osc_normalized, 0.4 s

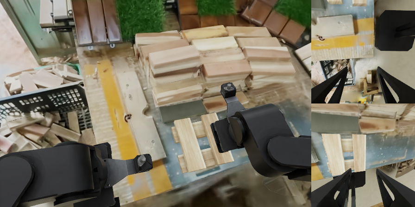R 494 -103 109, 15 -23 -96, 0 -97 24, 61. L 452 207 115, 0 -20 -98, -100 -2 0, 72. Camera 392 173 583, 41 -21 -89, -23 -97 12

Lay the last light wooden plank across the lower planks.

[0.001, -0.002, 0.004, 0.000, 0.000, 0.000, -0.26, 0.000, 0.000, 0.000, 0.000, 0.000, 0.000, -0.45]
